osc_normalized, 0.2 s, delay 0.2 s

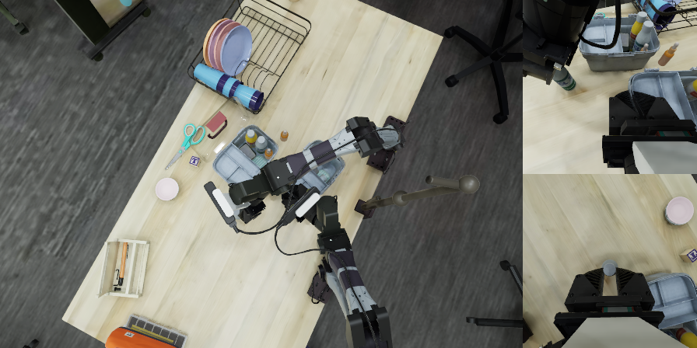R 358 210 110, 28 48 -83, 87 -50 0, 25. L 245 75 91, 81 -29 -51, -34 -94 -1, 5. Camera 239 257 1244, 9 -16 -98, -90 -45 -1

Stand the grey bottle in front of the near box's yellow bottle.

[-0.020, -0.034, 0.164, -0.013, 0.012, -0.032, 1.00, 0.000, 0.000, 0.000, 0.000, 0.000, 0.000, 1.00]
